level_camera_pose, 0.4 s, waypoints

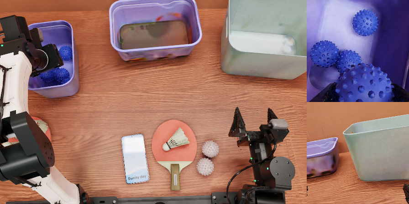R 285 710 231, -3 3 100, 99 16 2, 93. L -324 749 415, 3 91 42, 93 -18 32, 52. Camera 893, 0 94 35, 100 0 0
R571678308497503600599516502093 L419687354503591542593482532052

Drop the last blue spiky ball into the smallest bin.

R571677308497503600599516502093 L415691354500591540591483538045
